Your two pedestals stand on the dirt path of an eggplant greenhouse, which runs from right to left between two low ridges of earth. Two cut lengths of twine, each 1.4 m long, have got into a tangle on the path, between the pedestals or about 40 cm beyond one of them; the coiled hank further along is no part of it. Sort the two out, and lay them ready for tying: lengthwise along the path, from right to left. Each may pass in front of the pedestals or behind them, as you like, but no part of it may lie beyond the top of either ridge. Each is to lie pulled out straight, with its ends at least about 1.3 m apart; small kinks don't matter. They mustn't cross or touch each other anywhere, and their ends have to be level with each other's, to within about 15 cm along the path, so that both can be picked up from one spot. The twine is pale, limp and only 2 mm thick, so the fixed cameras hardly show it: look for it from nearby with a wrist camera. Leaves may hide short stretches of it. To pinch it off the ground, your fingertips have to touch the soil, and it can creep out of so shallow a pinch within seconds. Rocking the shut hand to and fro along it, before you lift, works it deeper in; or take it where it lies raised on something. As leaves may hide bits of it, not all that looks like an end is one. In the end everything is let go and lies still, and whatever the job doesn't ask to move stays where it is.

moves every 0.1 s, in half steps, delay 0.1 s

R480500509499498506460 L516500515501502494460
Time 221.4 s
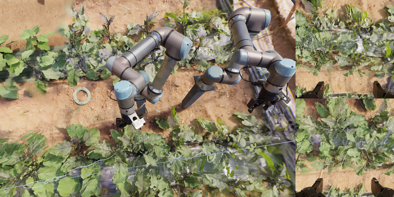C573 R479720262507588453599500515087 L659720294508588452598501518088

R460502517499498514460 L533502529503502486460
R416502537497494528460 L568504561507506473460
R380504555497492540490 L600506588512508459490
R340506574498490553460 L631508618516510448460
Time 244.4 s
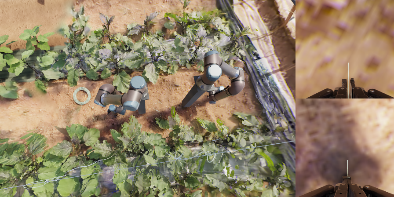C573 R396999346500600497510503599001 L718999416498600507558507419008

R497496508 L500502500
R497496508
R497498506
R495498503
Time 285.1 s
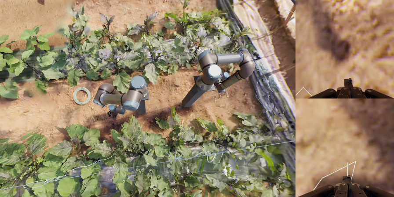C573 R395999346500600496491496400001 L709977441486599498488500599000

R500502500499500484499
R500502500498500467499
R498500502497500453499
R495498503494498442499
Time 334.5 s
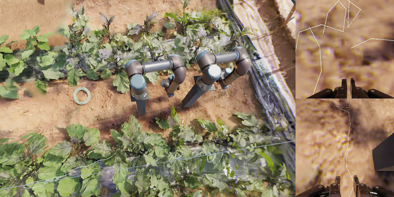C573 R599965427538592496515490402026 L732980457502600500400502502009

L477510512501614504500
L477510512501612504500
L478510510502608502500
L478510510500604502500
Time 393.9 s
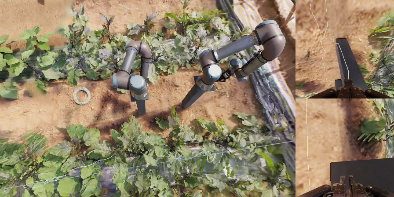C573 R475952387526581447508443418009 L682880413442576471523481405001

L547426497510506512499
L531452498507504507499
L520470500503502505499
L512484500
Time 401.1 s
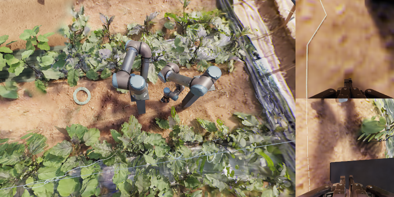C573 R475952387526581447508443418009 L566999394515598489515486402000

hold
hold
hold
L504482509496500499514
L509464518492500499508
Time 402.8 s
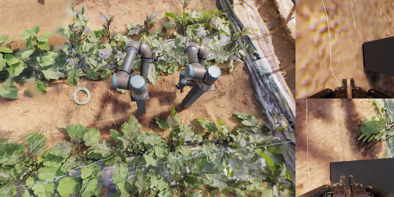C573 R475952387526581447508443418009 L614985419509590458506457410008

L734492519516558493500
L733492515522566490500
L732494512527578485500
L732496510530586479500
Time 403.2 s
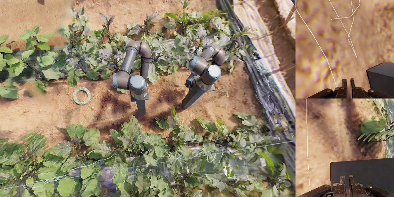C573 R475952387526581447508443418009 L642984423501592462484462409008

L724500511533594478500
L719500512533598476500
L708502510533602476500
L698502508533604478500
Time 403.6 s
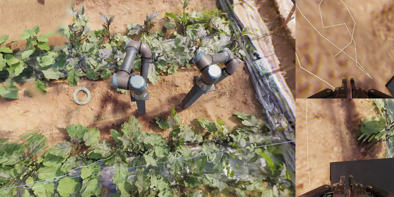C573 R475952387526581447508443418009 L668984425497597474448477418008

L686504508532602480500
L675504508532598483500
L651504506529586487500
L631502506524576490500
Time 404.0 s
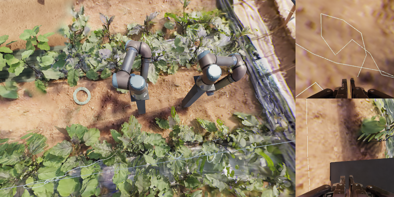C573 R475952387526581447508443418009 L691985427498599489417492445008

L601502504520560493500
L577500502515546497500
L551500501511530498500
L530500502506518499500
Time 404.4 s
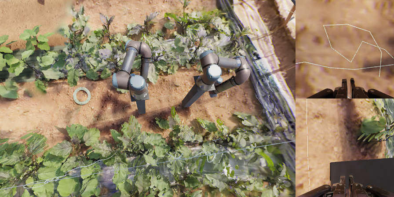C573 R475952387526581447508443418009 L704985428500600498405499469008

L516500501502508500500
L508500499
hold
hold
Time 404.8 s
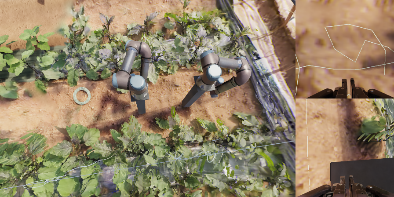C573 R475952387526581447508443418009 L707985428500600500403500474008

hold
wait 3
L480504498
L462506495
L418514491
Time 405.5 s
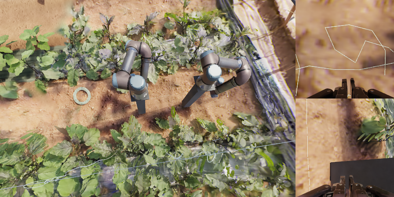C573 R475952387526581447508443418009 L707985428500600500403500474008

L379522486
L364524485
L362522485
L384518489
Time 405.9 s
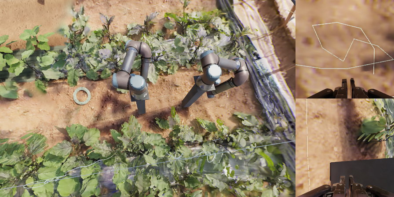C573 R475952387526581447508443418009 L696987426500600500403500475008

L406514491
L436510494
L460506497
L476504498
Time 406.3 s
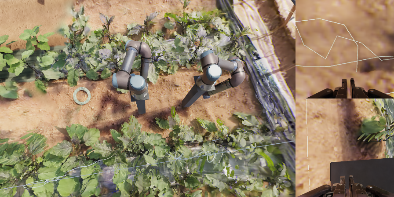C573 R475952387526581447508443418009 L685989425500600500403500475008

L484502499
L488502500
L490502500
L492502501
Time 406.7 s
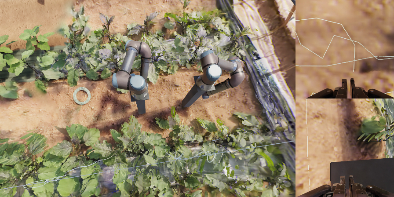C573 R475952387526581447508443418009 L683989425500600500403500475008

L494502501
L498500500
hold
hold
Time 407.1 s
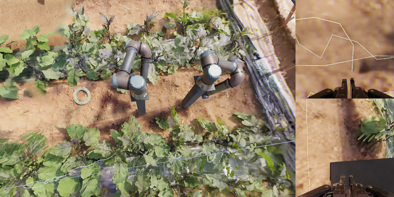C573 R475952387526581447508443418009 L682989425499600500403499474008

hold
L502508490502502500500
L503516482
L503524474
L502528470502504500500
L500530465
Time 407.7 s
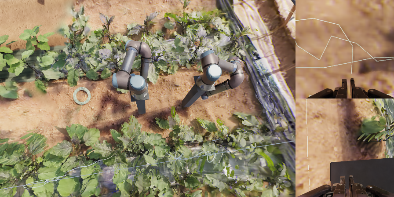C573 R475952387526581447508443418009 L682991423499600500403499475008

L501532464502504500500
L500528467
L502528468502504500500
L502528470
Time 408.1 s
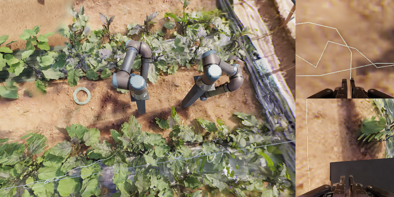C573 R475952387526581447508443418009 L682994419499600501403499476008

L502528470
L501526472502504500500
L501524474
L500522476
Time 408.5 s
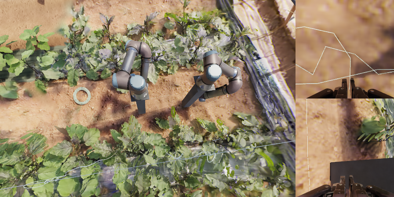C573 R475952387526581447508443418009 L682997415499600502403499478008

L500520478
L500518480
L499518482502502502500
L501516484
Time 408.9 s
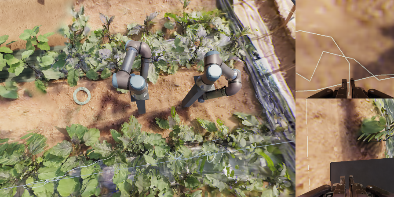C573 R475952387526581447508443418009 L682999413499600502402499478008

L501514486
L500512488
L499512492
L501512494
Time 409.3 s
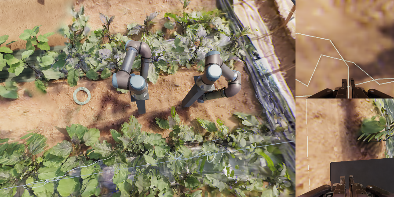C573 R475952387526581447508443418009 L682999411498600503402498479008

L501512496
L500512498
L500510500
L500510500
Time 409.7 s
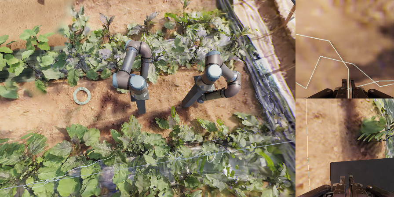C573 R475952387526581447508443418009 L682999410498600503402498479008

L500508500
L500508500
L500508500
L500508500
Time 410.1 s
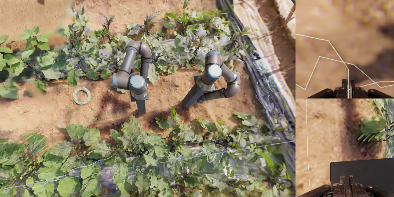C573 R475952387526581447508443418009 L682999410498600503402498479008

L500510500
L500508500
L502508500
L502508500
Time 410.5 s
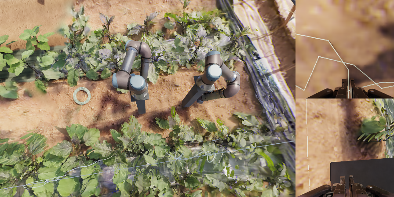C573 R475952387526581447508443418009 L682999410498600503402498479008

L502506500
L500506500
L500504500
L500504500
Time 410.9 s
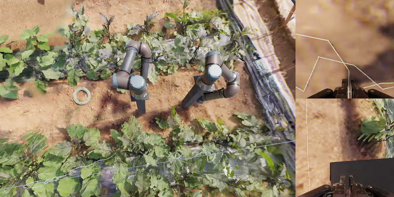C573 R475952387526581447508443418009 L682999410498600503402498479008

L500504500
hold
hold
hold
hold
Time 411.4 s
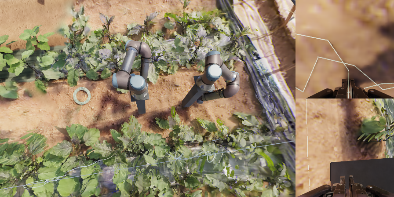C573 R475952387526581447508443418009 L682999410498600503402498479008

hold
hold
L500500500
L500502500
hold
hold
hold
hold
hold
hold
L500502500
hold
hold
hold
hold
hold
hold
L500502500
hold
hold
hold
hold
hold
hold
L500502500
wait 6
L500502500
hold
hold
hold
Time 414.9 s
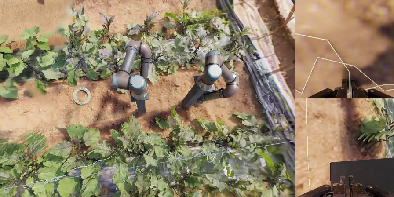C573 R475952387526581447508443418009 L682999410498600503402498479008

hold
hold
L500502500
hold
hold
hold
hold
hold
L500502500
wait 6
L500502500500500500492
L500502500500500500492
L502502500500500500492
L502504500
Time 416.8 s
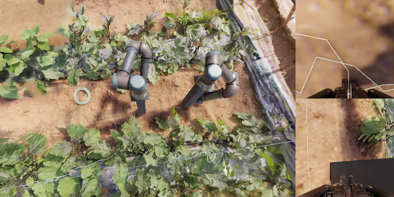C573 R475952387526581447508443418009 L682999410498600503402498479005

hold
L500500500
hold
L500486500498494500499
L500472502496488499499
L495462503488468500499
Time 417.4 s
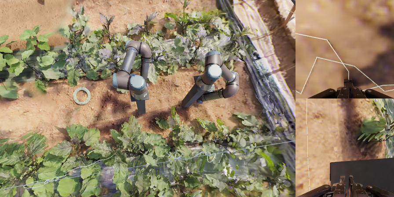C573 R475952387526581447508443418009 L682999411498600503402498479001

L495454505482450499499
L486460508477430502499
L480468510473414503499
L475478512472404509499
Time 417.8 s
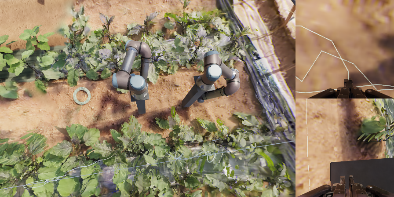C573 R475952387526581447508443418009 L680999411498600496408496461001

L473484511472400511499
L468490510470398517499
L464492510470396519499
L456496508469398523499
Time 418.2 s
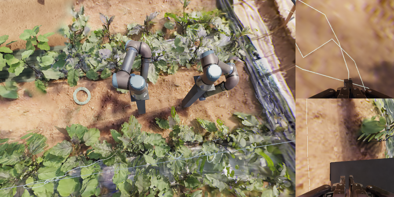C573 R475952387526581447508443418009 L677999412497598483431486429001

L452496507469398527499
L438498505466400528499
L425500500466400532499
L401502494464412528499
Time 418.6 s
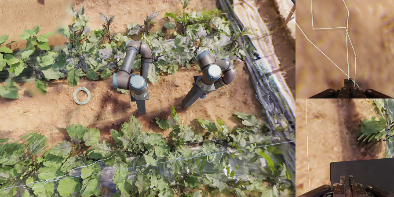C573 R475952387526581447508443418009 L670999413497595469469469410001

L382502488465422524499
L367502483466440516499
L356502477470454511499
L352500475473470501499
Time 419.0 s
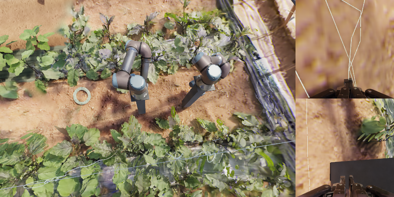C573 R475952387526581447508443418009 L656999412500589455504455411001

L351500472478480496499
L347500470483486493499
L345500467487490492499
L346500465492492490499
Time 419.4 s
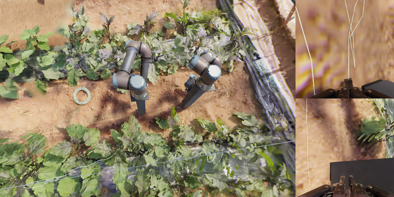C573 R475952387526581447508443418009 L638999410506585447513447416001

L346500465496494491499
L348500466501496492499
L349498470508496491499
L349498470514496492499
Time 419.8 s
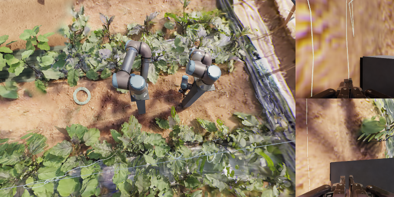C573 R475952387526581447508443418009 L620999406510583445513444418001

L349500470520496493499
L347502470525496495499
L347502470529496495499
L347506470535496496499
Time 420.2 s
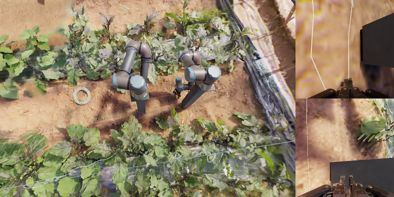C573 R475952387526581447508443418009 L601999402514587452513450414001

L345508469539496499499
L351510468545498500499
L353512471546498502499
L371512474544498504499
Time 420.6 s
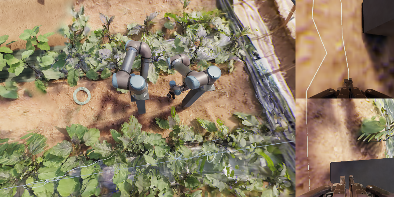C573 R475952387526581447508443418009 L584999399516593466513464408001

L384510477540498505499
L410508483532498504499
L429506489526498505499
L452502493518498503499
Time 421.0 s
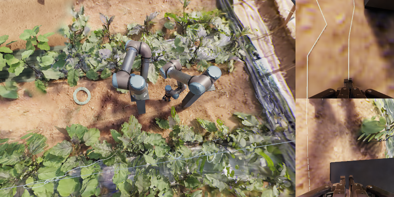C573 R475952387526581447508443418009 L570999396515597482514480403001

L470500498510498502499
L482500501506500501499
L489498502
L493498505
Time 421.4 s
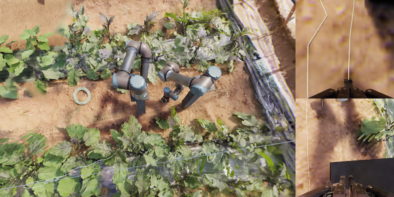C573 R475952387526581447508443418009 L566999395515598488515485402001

L495498505
L495498505
L497500504
hold
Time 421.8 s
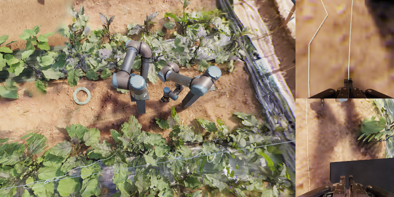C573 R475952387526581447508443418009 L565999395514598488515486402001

hold
hold
hold
hold
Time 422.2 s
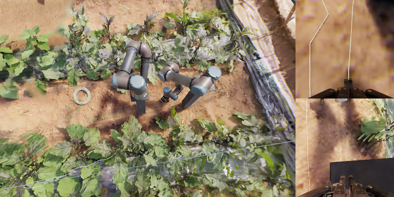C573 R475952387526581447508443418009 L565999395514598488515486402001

hold
hold
hold
hold
